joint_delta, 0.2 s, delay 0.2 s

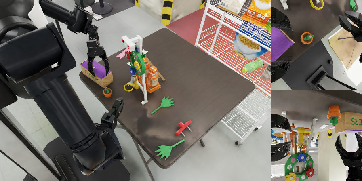R joints -6 -41 86 -85 37 36 -57, 303 -111 -46, 88 46 -5, 4 5 100, 27. L joints -43 46 -80 -79 -1 -14 -56, 319 118 -65, -25 -50 -83, -83 56 -9, 66. Camera -38 -644 820, 39 49 -78, 78 -63 0

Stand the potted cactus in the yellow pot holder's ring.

R500500500500500500500499 L581481538534620548576499
